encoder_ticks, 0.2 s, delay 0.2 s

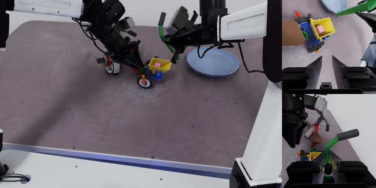R joints 16 95 65 -1 -33 -51, 427 -83 181, 53 72 -44, 83 -32 46, 10. L joints -30 113 90 -40 30 -8, 368 -4 112, 7 -64 -77, -50 -69 52, 24. Camera -250 -122 550, 74 13 -66, 17 -99 -1
2225,3132,2789,2033,1673,1466,10,1710,3336,3074,1589,2391,1960,24

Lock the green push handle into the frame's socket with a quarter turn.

2212,3183,2760,2287,1538,1697,0,1711,3336,3075,1594,2386,1961,24
